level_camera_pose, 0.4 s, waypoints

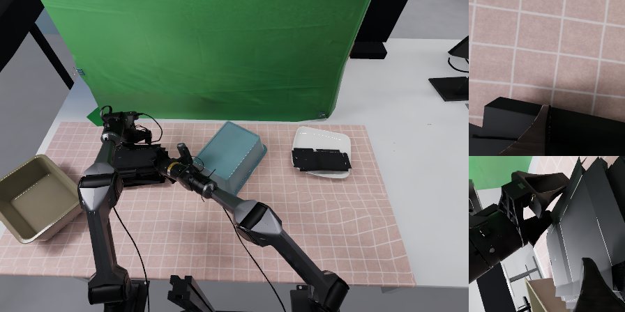R -288 835 541, -69 46 56, 27 88 -39, 21. L -386 875 658, 0 95 30, 99 -3 10, 80. Camera 941, 0 83 56, 100 0 0
R428709385431546556527588461021 L403719415500595530599497510080

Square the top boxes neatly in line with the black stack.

R429710385427534559517593468004 L403719415500595531599497510080
